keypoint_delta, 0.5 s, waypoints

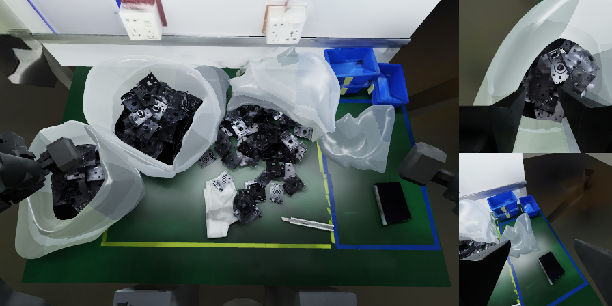R 390 460 156, 31 64 70, 91 1 -42, 86. L -389 578 161, -11 97 20, 82 -2 57, 43. Camera 761, 0 94 35, 100 0 0

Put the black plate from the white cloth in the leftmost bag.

R500500500500500500500500500 L627391387542447585491479597
